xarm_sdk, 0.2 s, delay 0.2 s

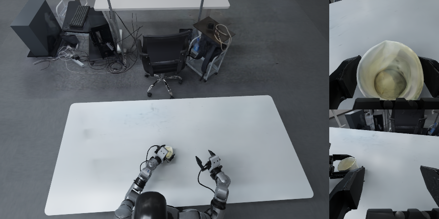R 303 -269 174, 87 41 -29, 40 -91 -7, 80. L 369 -81 55, 64 -65 -40, -71 -70 0, 79. Camera 53 -28 1150, 49 -3 -87, -4 -100 1
right.set_servo_cartesian([303.4, -269.3, 174.3, -165.6, -72.7, 10.0])
right.set_gripper_position(850)
left.set_servo_cartesian([368.6, -80.7, 54.8, 179.6, -66.2, -45.2])
left.set_gripper_position(846)

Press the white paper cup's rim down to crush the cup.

right.set_servo_cartesian([303.4, -269.4, 174.4, -165.6, -72.7, 10.0])
left.set_servo_cartesian([366.2, -78.3, 86.9, 180.0, -64.0, -45.6])
left.set_gripper_position(850)
